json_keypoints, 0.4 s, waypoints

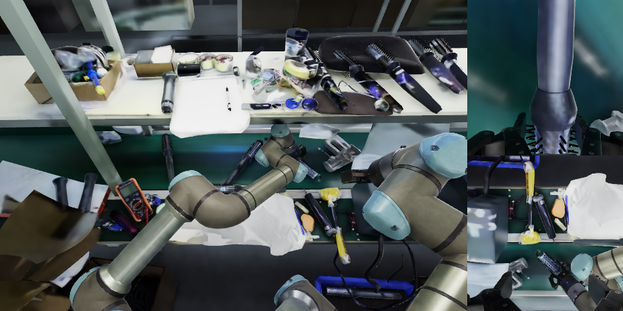R 372 -367 427, 47 0 -88, -1 100 -1, 88. L 757 -317 35, 13 -45 -88, 59 -68 43, 57. Camera -48 -27 997, 67 4 -74, 4 -100 -2
{"right": {"points": [315.1, -366.7, 532.8, 372.3, -421.1, 427.6, 371.2, -313.5, 426.5]}, "left": {"points": [740.9, -262.8, 141.4, 779.6, -343.0, 52.2, 733.7, -290.6, 18.6]}}

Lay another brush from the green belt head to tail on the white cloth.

{"left": {"points": [726.6, -220.4, 184.3, 776.5, -282.9, 93.0, 755.9, -259.2, 73.1]}}
